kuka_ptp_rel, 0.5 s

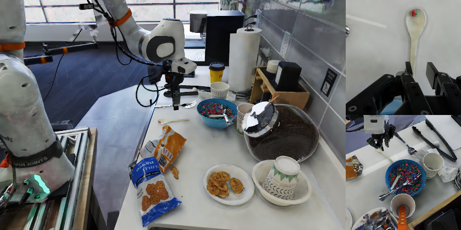R joints 31 15 -3 -136 0 152 33, 452 238 82, 0 0 -100, 9 100 0, 28. Camera 295 -525 557, 15 82 -56, 98 -21 -4

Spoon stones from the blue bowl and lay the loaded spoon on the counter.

PTP_REL {A1 0.29, A2 0.08, A3 -0.26, A4 0.01, A5 0.14, A6 0.07, A7 -0.08}
